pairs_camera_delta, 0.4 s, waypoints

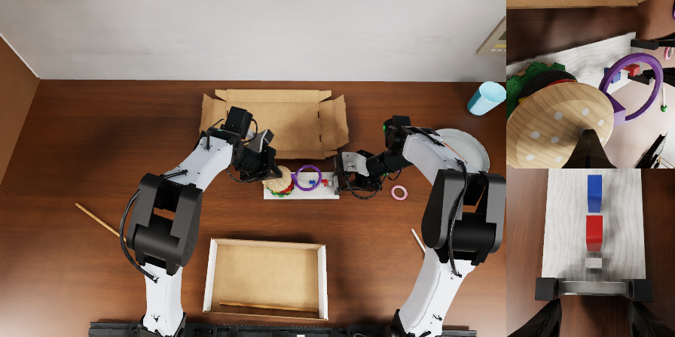R 252 34 904, -57 35 74, 0 -90 43, 45. L 66 14 864, 73 32 61, 68 -29 -67, 0. Camera 868, -1 -42 -91

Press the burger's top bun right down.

R: grip=+1 | L: position x=+9 y=+8 z=+14 rotation rx=-0.5 ry=-1.4 rz=+0.3
